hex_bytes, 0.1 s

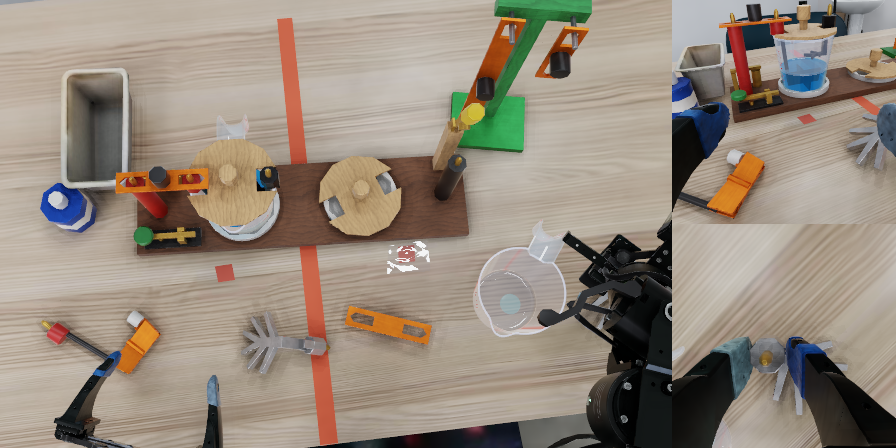R 317 746 140, 31 87 39, 79 0 -61, 19. L -175 723 26, 25 -6 97, 97 6 -24, 93. Camera 817, 0 97 25, 100 0 0

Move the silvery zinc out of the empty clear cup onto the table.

7E28048208027F17FFFFF800800800800800800000
